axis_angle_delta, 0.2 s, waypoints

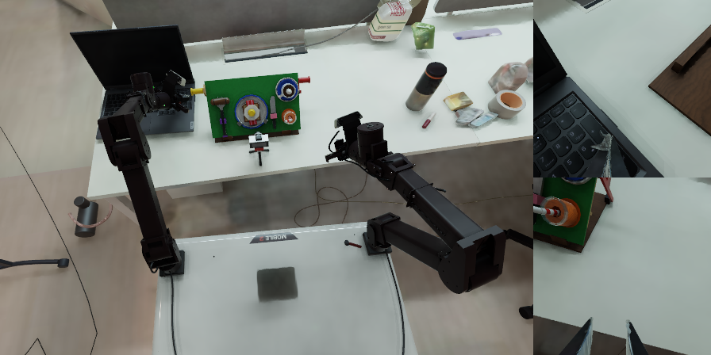R 289 -239 142, 78 13 -62, 25 -96 10, 26. L 603 271 49, 57 -58 -58, -71 -71 1, 0. Camera -198 31 886, 46 -3 -89, -10 -100 -2

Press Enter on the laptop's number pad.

right position: 0.0 0.0 0.0; rotation: 0.60 0.14 0.79 0.1
left position: -1.0 0.1 -0.6; rotation: 0.65 -0.19 0.74 0.1
